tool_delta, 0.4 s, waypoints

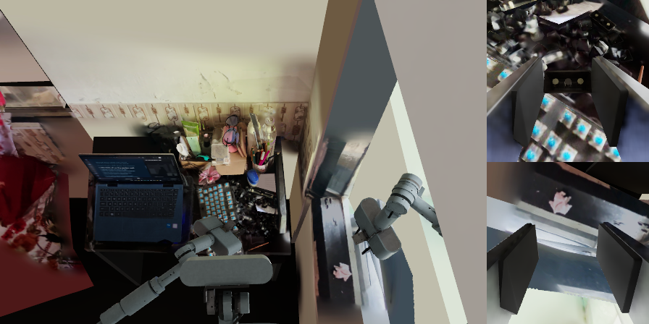R 362 1152 341, 0 100 0, -36 0 93, 46. L -20 1329 454, 53 70 49, 70 -4 -71, 35. Camera 1397, 0 88 48, 100 0 0

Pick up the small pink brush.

R500500500500500500499 L495495475485503516493
